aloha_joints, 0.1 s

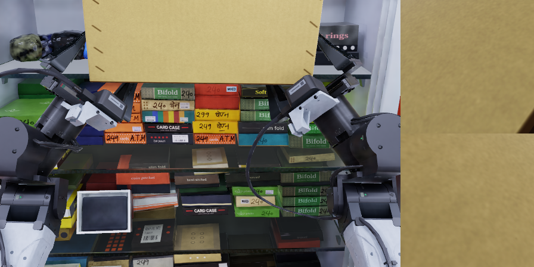R joints 0 52 87 21 -33 -39, 138 -137 697, 46 55 70, -30 -65 70, 93. L joints -1 50 86 21 32 42, 118 137 699, 43 -54 72, 35 -63 -69, 93. Camera -477 -9 799, 94 2 -34, 2 -100 0
[-0.015, 0.864, 1.509, 0.372, 0.562, 0.739, 0.95, -0.001, 0.899, 1.524, 0.372, -0.577, -0.676, 0.95]

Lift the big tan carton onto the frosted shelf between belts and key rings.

[-0.128, 0.970, 1.527, 0.343, 0.559, 0.863, 0.94, -0.045, 0.959, 1.572, 0.237, -0.579, -0.727, 0.94]
